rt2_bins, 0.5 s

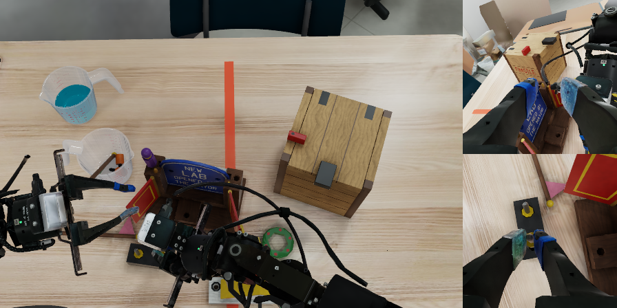R 200 120 73, 24 67 -70, 94 -33 0, 6. L 226 133 242, 24 -97 -7, -93 -21 -31, 22. Camera 1 2 865, 43 0 -90, 0 -100 0

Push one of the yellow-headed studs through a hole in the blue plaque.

0 114 115 151 141 147 118 255 128 128 128 128 128 128 192
